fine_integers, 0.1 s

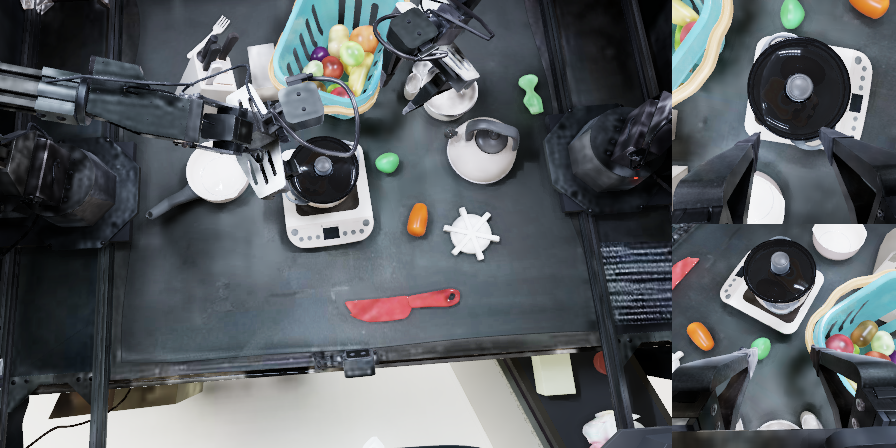R 77 -85 168, -34 52 -79, 84 55 0, 48. L -7 82 164, 14 -43 -89, -96 -27 -3, 45. Camera -266 26 828, 22 -1 -98, -7 -100 -1
7703,-8520,16846,-12023,-22199,-4209,4835,-686,8211,16429,22453,-17151,5591,4536

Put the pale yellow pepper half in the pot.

7697,-8528,16835,-12036,-22206,-4213,4732,-687,9218,16261,22435,-17314,5501,4590
